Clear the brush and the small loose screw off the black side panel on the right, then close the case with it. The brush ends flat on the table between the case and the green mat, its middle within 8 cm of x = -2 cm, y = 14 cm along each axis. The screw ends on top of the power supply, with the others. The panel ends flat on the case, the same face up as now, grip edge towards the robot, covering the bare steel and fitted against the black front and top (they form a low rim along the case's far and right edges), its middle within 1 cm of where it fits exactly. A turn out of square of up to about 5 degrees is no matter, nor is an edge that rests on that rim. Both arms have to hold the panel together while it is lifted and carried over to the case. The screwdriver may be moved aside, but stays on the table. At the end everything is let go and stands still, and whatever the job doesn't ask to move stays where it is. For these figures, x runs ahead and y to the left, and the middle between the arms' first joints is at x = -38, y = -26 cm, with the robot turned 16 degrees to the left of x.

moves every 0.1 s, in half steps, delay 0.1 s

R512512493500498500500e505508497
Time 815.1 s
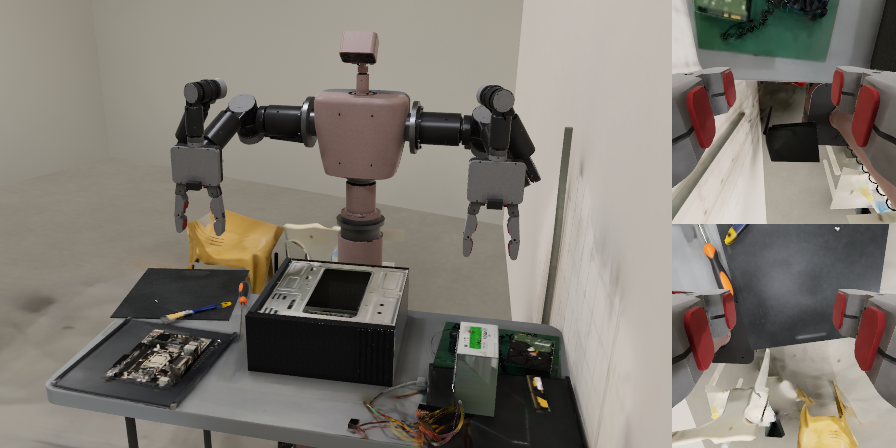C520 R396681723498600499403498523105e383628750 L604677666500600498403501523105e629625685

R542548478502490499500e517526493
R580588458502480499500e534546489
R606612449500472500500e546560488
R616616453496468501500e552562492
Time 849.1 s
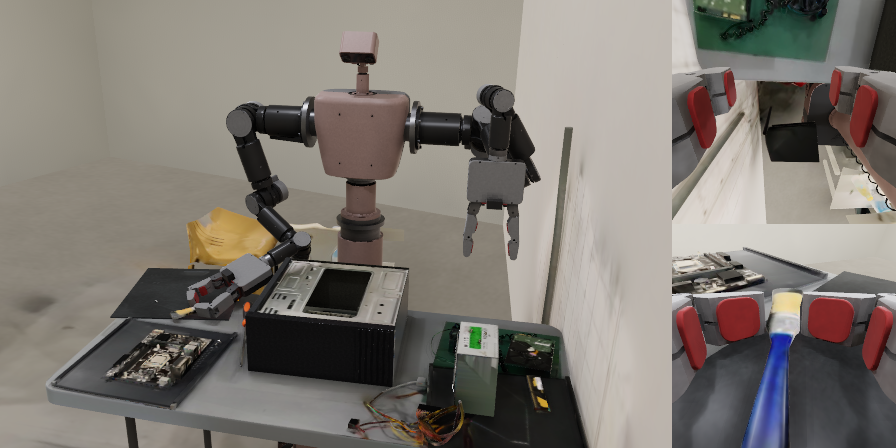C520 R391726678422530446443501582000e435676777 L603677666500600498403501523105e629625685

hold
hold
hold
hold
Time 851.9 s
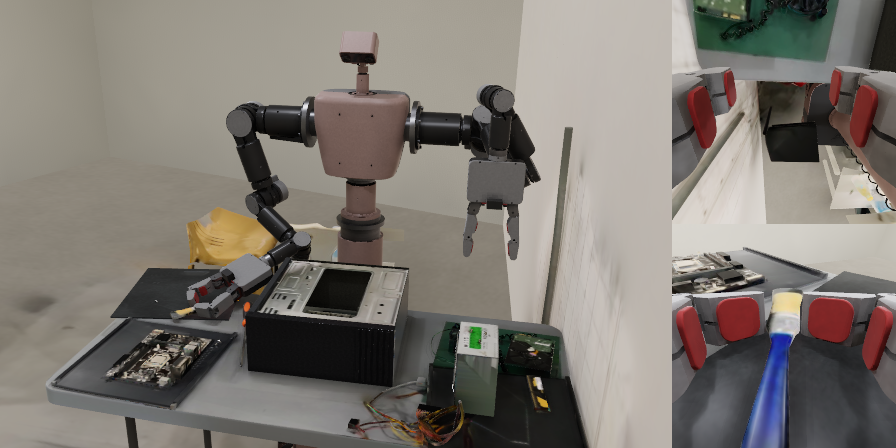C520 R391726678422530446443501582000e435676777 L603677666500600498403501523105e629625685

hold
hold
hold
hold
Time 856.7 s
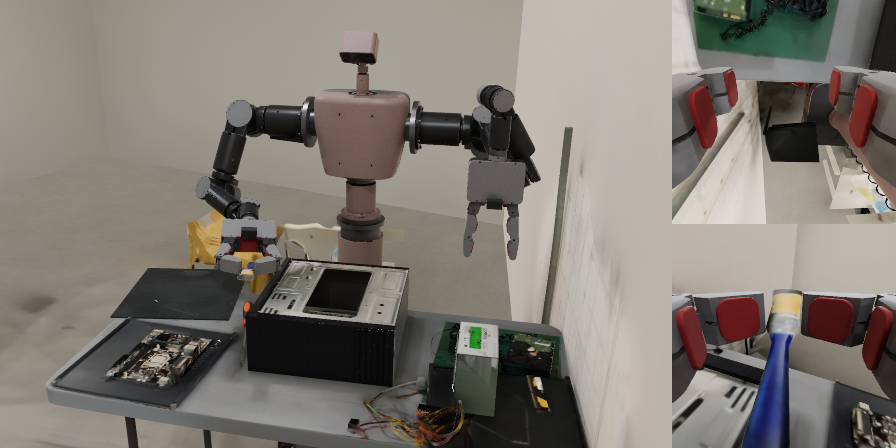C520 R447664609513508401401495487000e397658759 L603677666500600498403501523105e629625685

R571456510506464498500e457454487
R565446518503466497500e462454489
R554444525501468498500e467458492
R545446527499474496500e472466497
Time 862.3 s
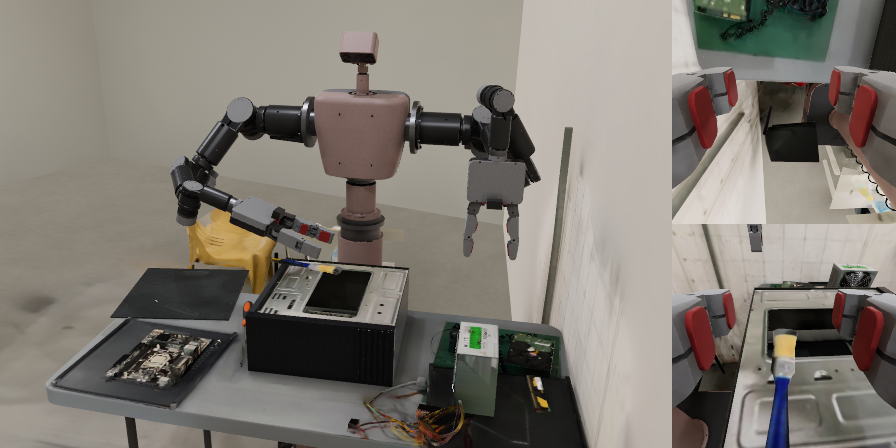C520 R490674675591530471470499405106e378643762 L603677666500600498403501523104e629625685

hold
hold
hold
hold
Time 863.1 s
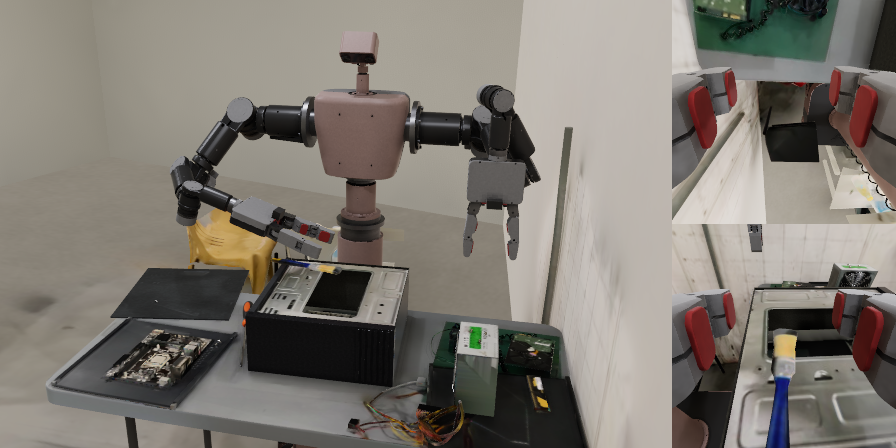C520 R490674675591530471470499405106e378643762 L603677666500600498403501523105e629625685

hold
hold
hold
hold
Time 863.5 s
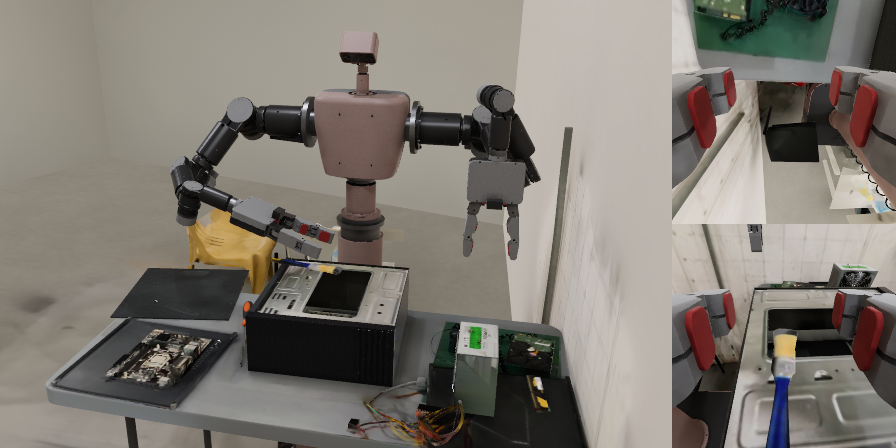C520 R490674675591530471470499405106e378643762 L603677666500600498403501523105e629625685

hold
hold
hold
hold
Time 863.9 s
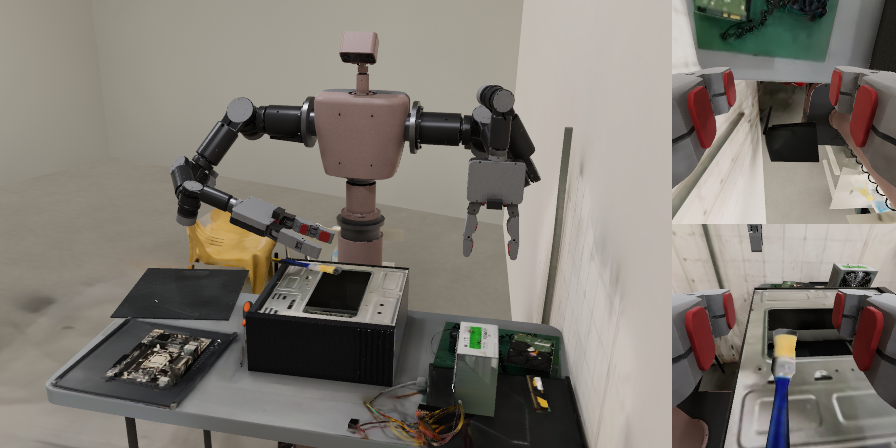C520 R490674675591530471470499405106e378643762 L603677666500600498403501523105e629625685

hold
hold
hold
hold
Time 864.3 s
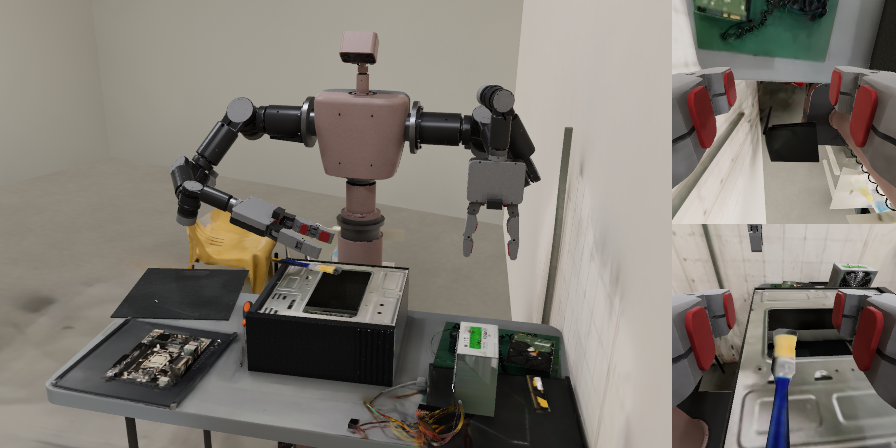C520 R490674675591530471470499405106e378643762 L603677666500600498403501523105e629625685

hold
hold
hold
hold
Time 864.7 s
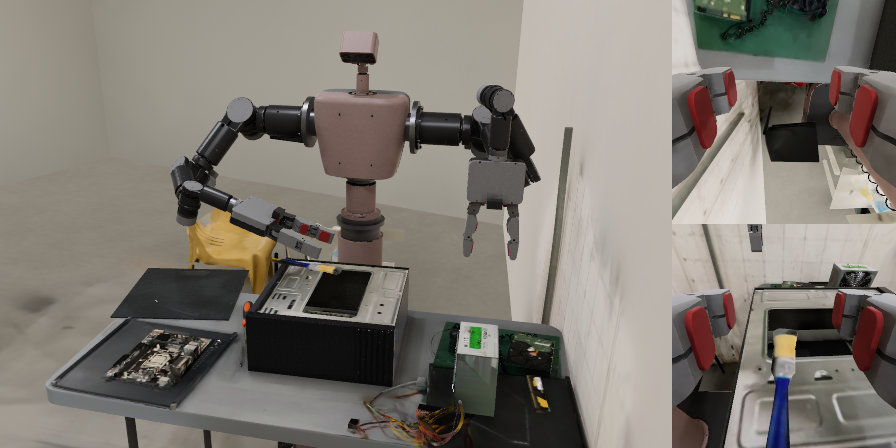C520 R490674675591530471470499405106e378643762 L603677666500600498403501523104e629625685

hold
hold
hold
hold
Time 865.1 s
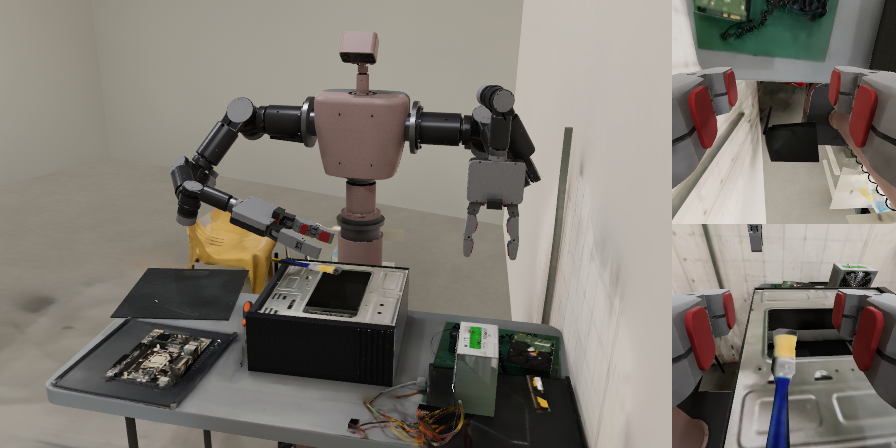C520 R490674675591530471470499405106e378643762 L603677666500600498403501523104e629625685

hold
hold
hold
hold
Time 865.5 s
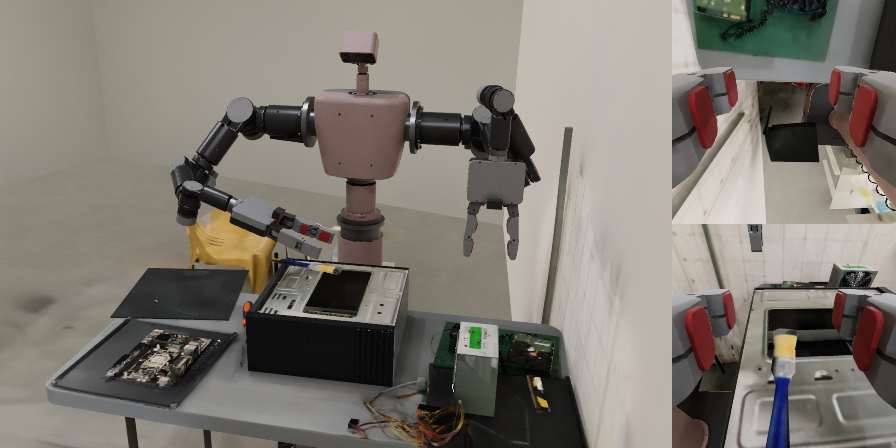C520 R490674675591530471470499405106e378643762 L603677666500600498403501523105e629625685

hold
hold
hold
hold
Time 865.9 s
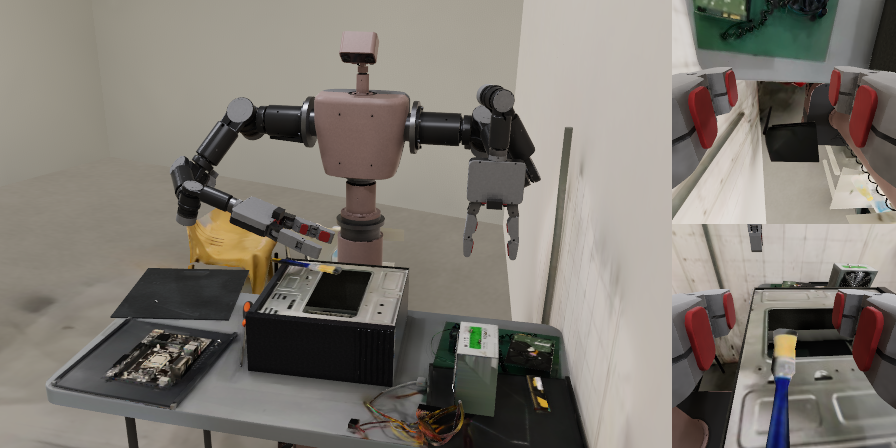C520 R490674675591530471470499405106e378643762 L603677666500600498403501523105e629625685

hold
hold
hold
hold
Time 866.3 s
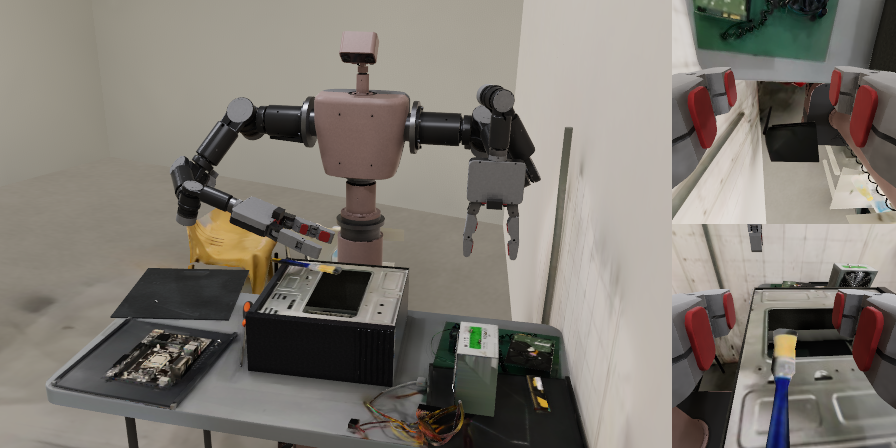C520 R490674675591530471470499405106e378643762 L603677666500600498403501523106e629625685

hold
hold
hold
hold
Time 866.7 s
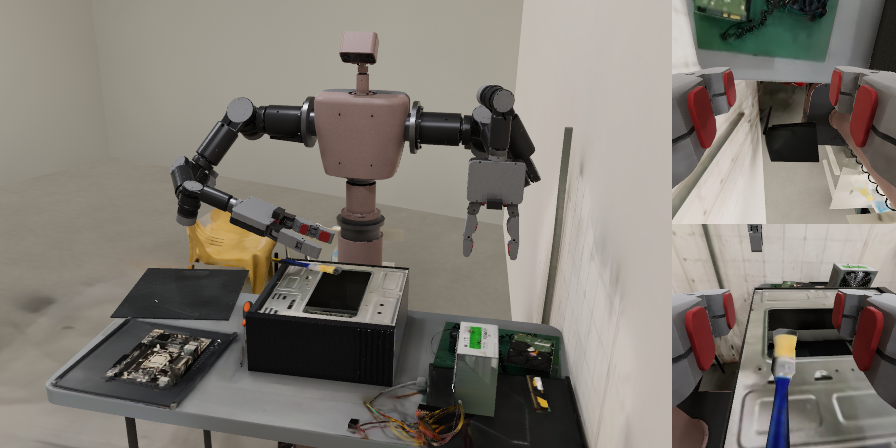C520 R490674675591530471470499405106e378643762 L603677666500600498403501523105e629625685

hold
hold
hold
hold
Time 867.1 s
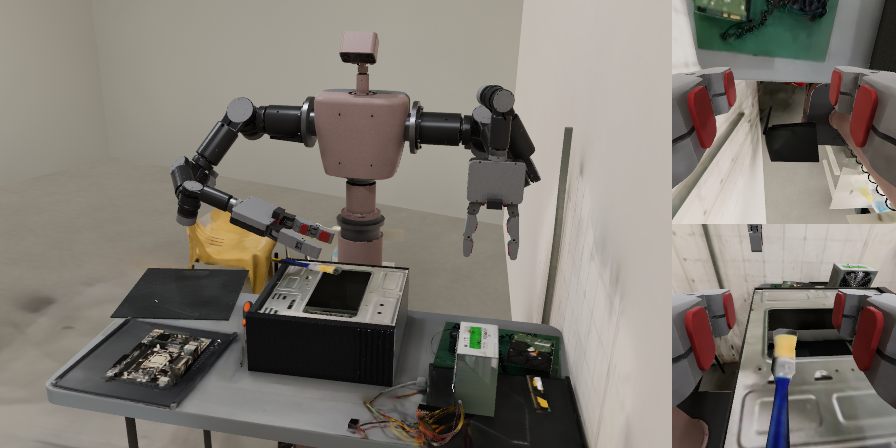C520 R490674675591530471470499405106e378643762 L603677666500600498403501523104e629625685

hold
hold
hold
hold
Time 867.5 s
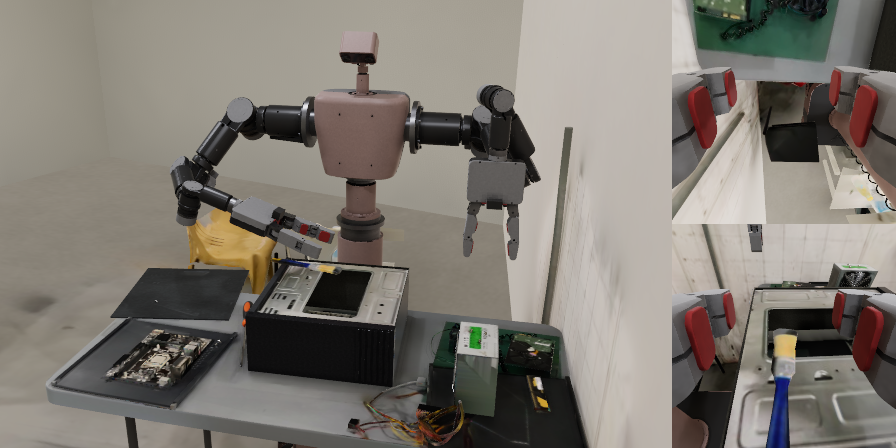C520 R490674675591530471470499405106e378643762 L603677666500600498403501523104e629625685

hold
hold
hold
hold
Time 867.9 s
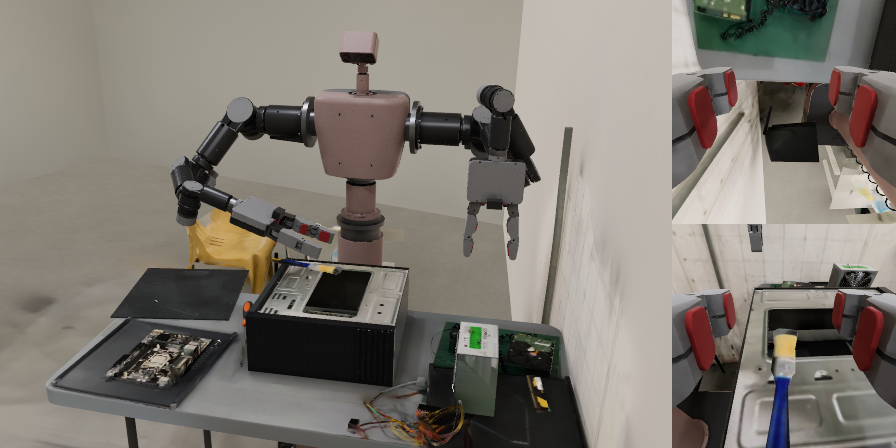C520 R490674675591530471470499405106e378643762 L603677666500600498403501523104e629625685

hold
hold
hold
hold
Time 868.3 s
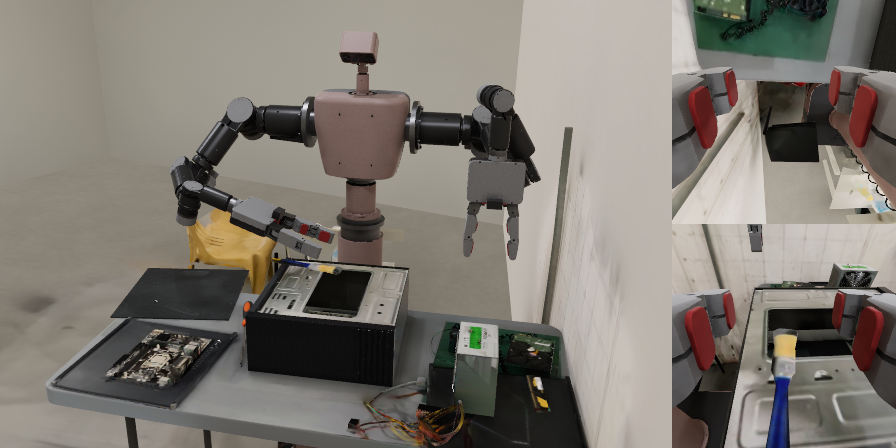C520 R490674675591530471470499405106e378643762 L603677666500600498403501523105e629625685

hold
hold
hold
hold
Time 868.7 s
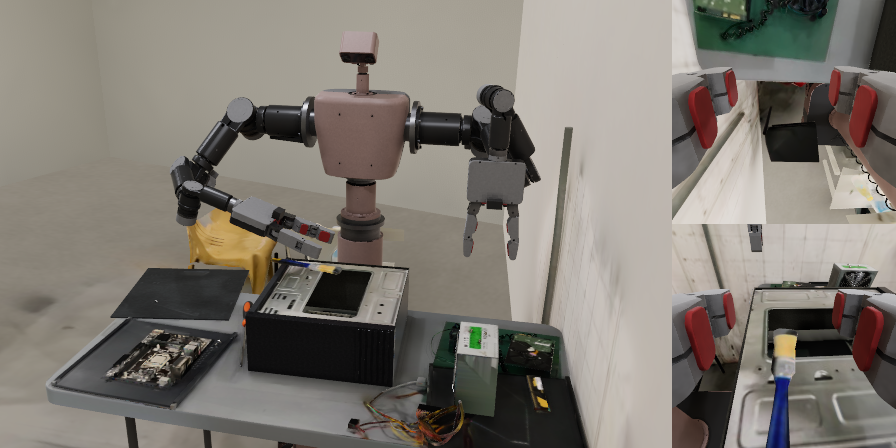C520 R490674675591530471470499405106e378643762 L603677666500600498403501523105e629625685

hold
hold
hold
hold
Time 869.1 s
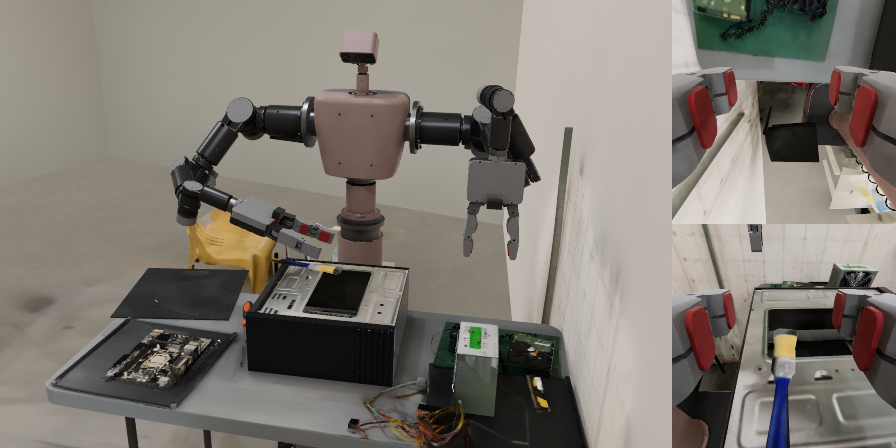C520 R490674675591530471470499405106e378643762 L603677666500600498403501523105e629625685

hold
hold
hold
hold
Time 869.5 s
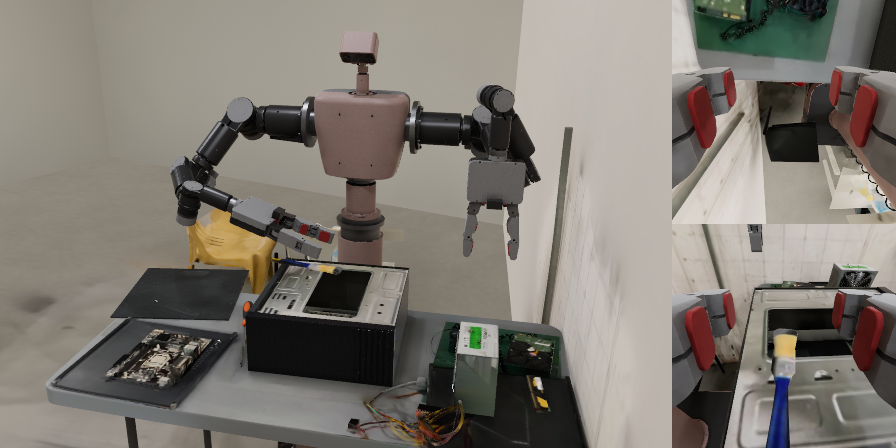C520 R490674675591530471470499405106e378643762 L603677666500600498403501523105e629625685

hold
hold
hold
hold
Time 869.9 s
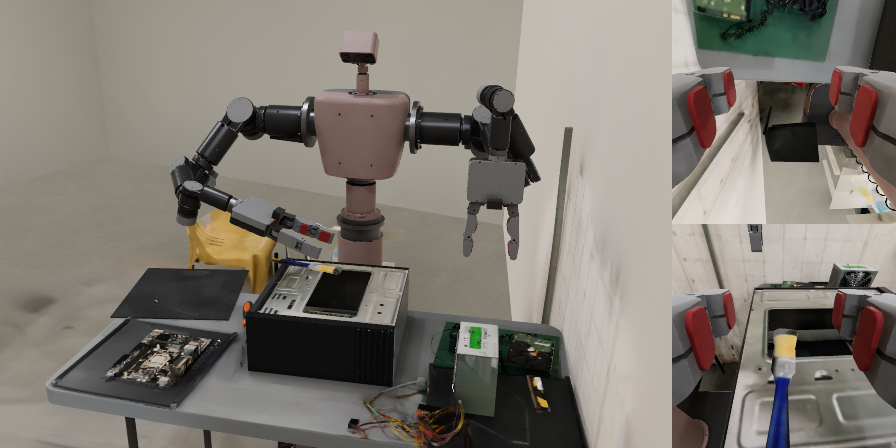C520 R490674675591530471470499405106e378643762 L603677666500600498403501523105e629625685

hold
R495504497500502500500e499502504
R486516487502510501500e494512516
R473528478504520501500e490522534
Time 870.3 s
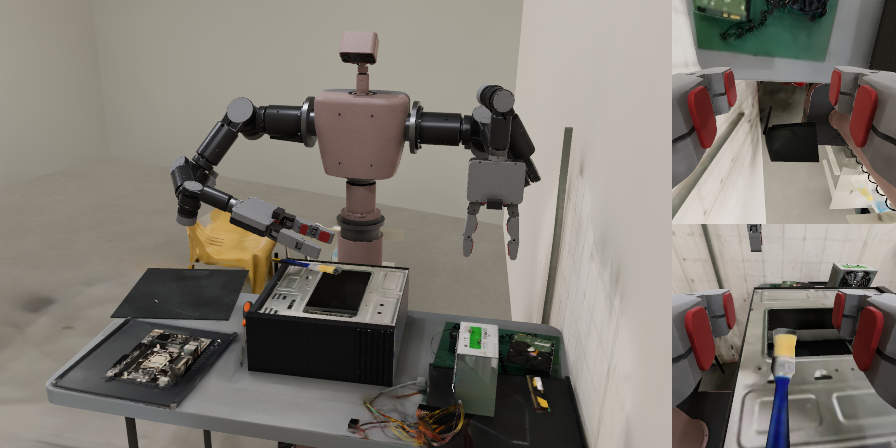C520 R489674674590531470468500405106e377644764 L603677666500600498403501523105e629625685

R461534471504530501500e485530552
R448532466504536501500e484530562
R435520466502540499500e484528571
R426502470499542496500e483522575
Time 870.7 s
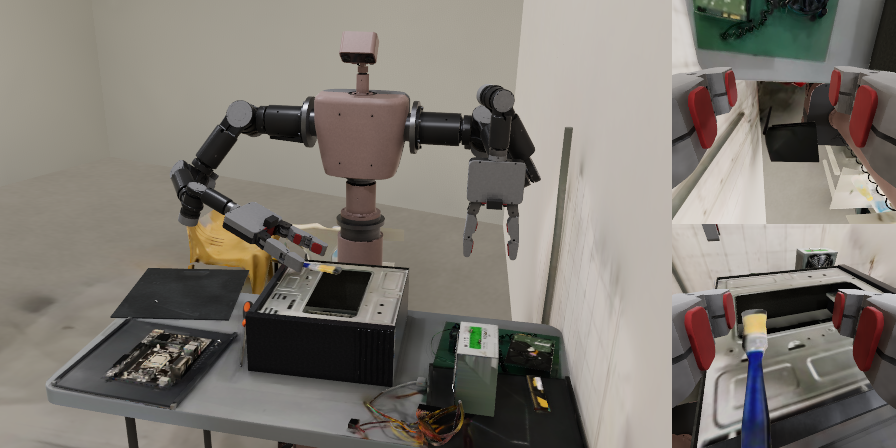C520 R480680667580532449446502416106e374650774 L603677666500600498403501523104e629625685

R423480477494540493500e483516577
R426462485492536492500e486508572
R434448493491532490500e488502563
R448442499489526490500e489498553
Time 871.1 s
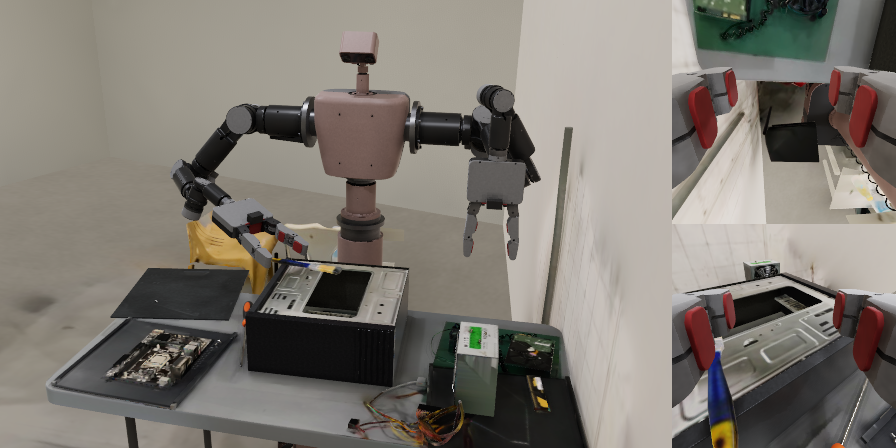C520 R463674661563525426423503436106e371653790 L603677666500600498403501523104e629625685

R464450503490518492500e491496537
R478472504497510495500e496496522
R493490504e500498506
R498496501
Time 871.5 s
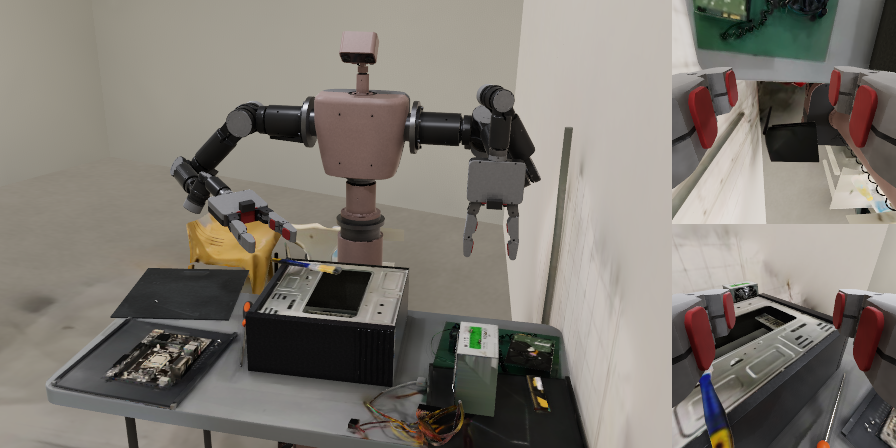C520 R455665661554517418416504446106e370652797 L603677666500600498403501523106e629625685

hold
hold
hold
hold
